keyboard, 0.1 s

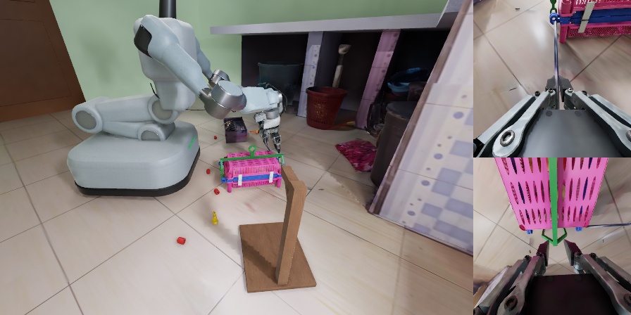R 230 525 1006, 25 97 5, -16 -1 99, 31. L 210 623 1277, 13 72 -68, -99 3 -15, 8. Camera 712, 0 49 87, 100 0 0

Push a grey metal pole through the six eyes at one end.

R> a1 L> x8
